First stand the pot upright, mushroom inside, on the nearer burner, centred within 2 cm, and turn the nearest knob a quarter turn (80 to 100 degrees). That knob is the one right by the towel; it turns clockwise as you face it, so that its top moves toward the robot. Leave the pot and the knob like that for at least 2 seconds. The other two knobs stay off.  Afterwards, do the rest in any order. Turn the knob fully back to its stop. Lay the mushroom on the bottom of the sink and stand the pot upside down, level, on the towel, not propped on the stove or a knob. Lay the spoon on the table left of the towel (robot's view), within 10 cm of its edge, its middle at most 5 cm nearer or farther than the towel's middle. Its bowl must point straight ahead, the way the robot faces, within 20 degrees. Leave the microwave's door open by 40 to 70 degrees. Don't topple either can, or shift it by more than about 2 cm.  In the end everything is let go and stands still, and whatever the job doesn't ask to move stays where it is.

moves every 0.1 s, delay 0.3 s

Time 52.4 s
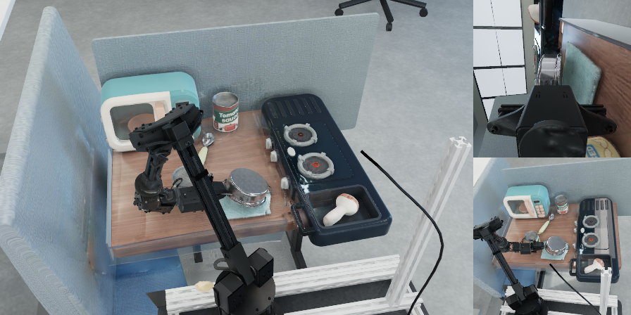C543 R494679418589523540521403510002

R500499500500500499516
R500500500500500500505
hold
hold
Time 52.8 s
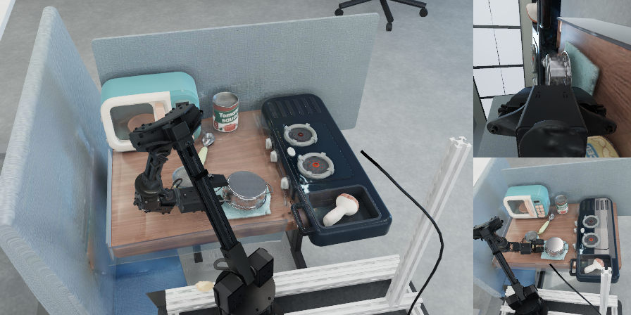C543 R494679418588524540522403510048

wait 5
R504501499496500507500
R507502499493500515500
R507501499492501518500
R506500499493502519500
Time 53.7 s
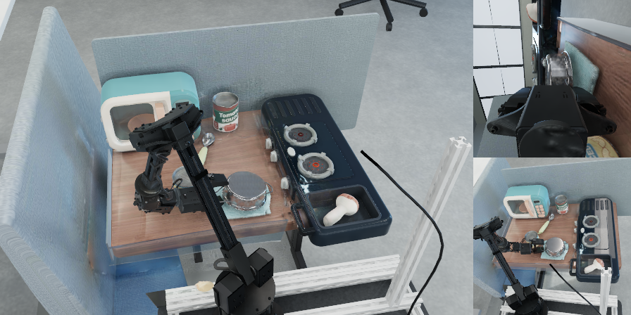C543 R493681418587528541525404513049

R504501499493502519500
R503500499492502518500
R499500498492502518500
R496500496493502518500
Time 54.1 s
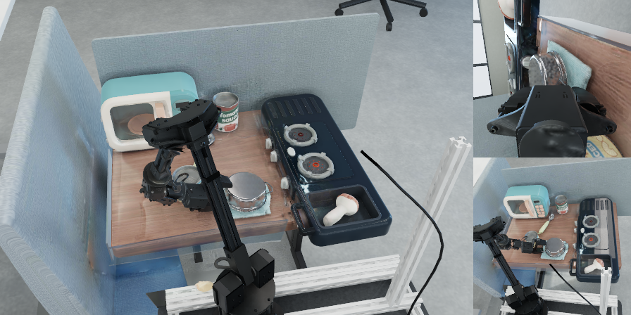C543 R494682418575555536549416524049

R492497496493501518500
R489495497493501519500
R492486498496506517500
R497476500499511514500
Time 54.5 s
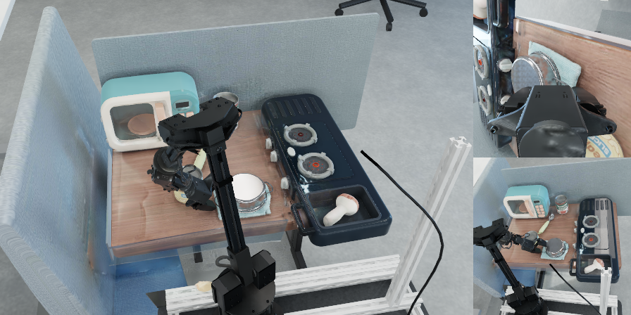C543 R491683416559576527568435534049

R498472504501513514500
R497471507501514514500
R497480515500513513500
R496488522500513513500
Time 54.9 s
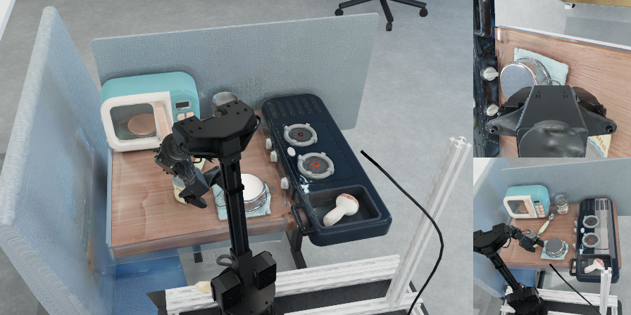C543 R488677414543589516584454528049

R496496530499513512500
R496502535498512511500
R499504526498508507500
R499504526498508507500
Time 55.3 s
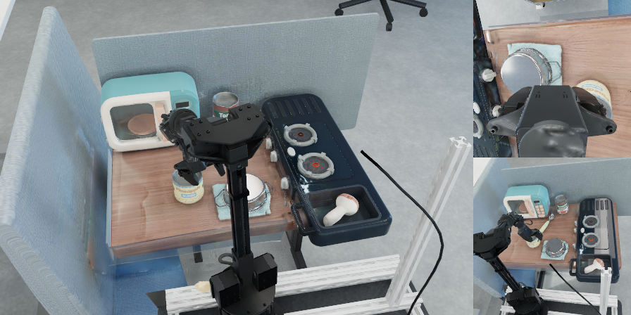C543 R485670422528595511595471511049

R496504531498510510500
R498504527499508508500
R499506527498509508500
R496506532498510511500
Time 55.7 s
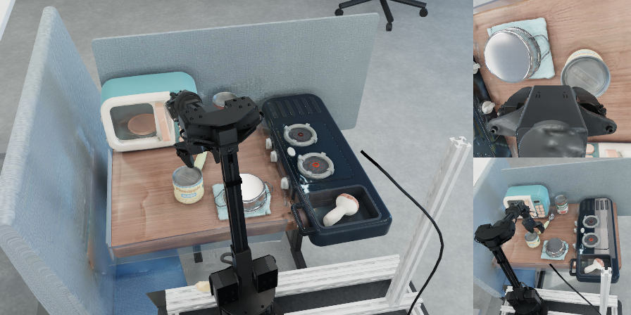C543 R482671434516599507599484499049

R499506524499507508500
R501510518499505504500
R499513517499504503500
R499515516499503503500
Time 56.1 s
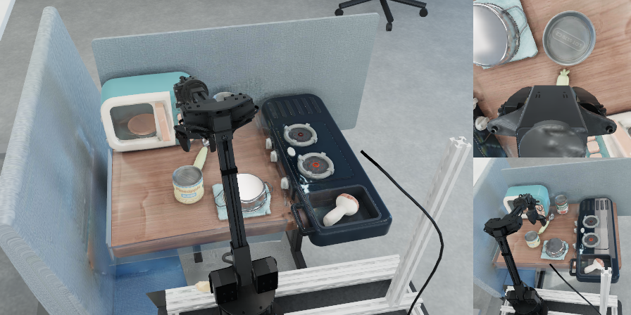C543 R480672445505600504599496487049

R501510510499502502500
R502508507
R500509507
R500509507499501502500
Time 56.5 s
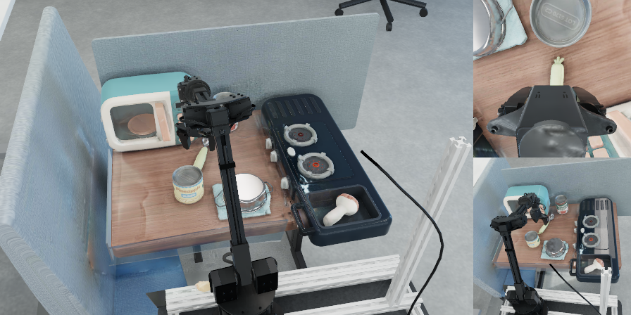C543 R479677450502600503599499485049

R500509506
R501508505
R501508504500502501500
R501506506
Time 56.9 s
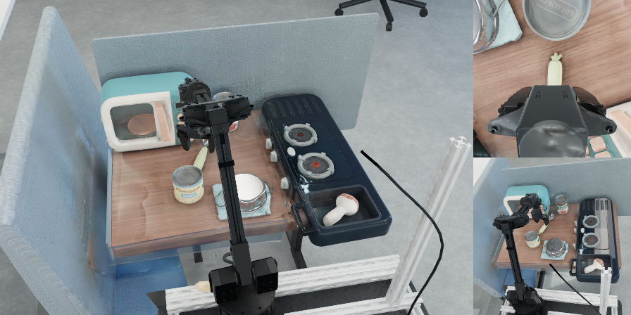C543 R479680451501600501599500484049

R501506505
R501504504
R502501503
R502500502
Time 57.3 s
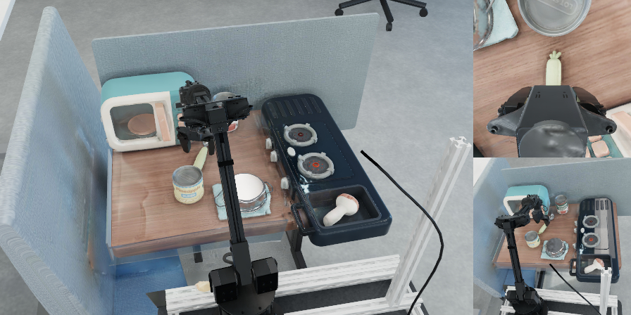C543 R478682453500600501599500483049

R502500502
R502500502
R502499503
R502500502
hold
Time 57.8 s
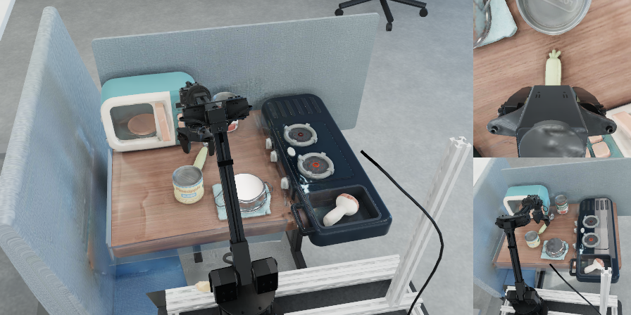C543 R478683453500600501599500483049

hold
hold
hold
hold
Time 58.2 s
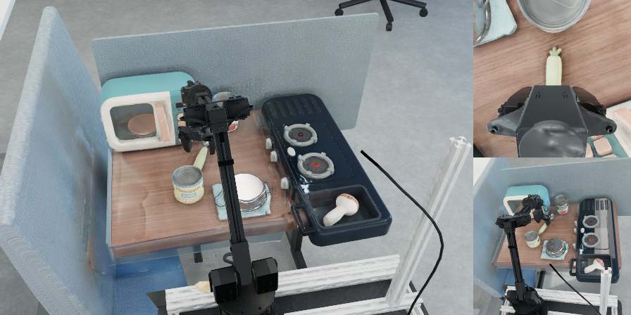C543 R479683453500600502598501482049

hold
R499507499500500500491
R499513498500500500491
R499514497499500500495
R499510497
R499509497
R499508498
R499510498
